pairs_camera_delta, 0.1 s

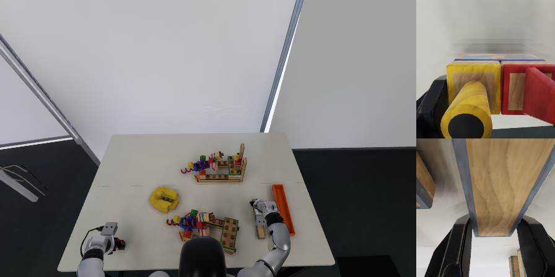R 247 338 1047, -1 22 97, -100 1 -1, 31. L -400 467 883, 2 46 89, 100 3 -4, 63. Camera 1015, 0 -67 -74

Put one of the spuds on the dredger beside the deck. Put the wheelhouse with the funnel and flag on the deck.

R: position x=+0 y=+0 z=+0 rotation rx=-0.1 ry=+0.0 rz=+0.0 grip=-13 | L: position x=+43 y=-39 z=-11 rotation rx=-3.2 ry=+9.5 rz=+4.8 grip=-12
